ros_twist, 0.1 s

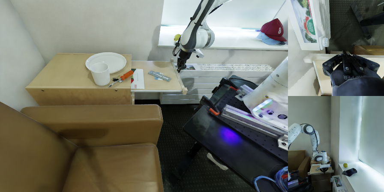R 478 -95 -9, 4 5 -100, -78 63 0, 0. Camera 109 634 511, 48 -50 -72, -68 -73 5

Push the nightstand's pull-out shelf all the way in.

twist: {linear: {x: 0.125, y: 0.150, z: 0.002}, angular: {x: 0.04, y: -0.05, z: -0.01}}
gripper: {position: 0.000}
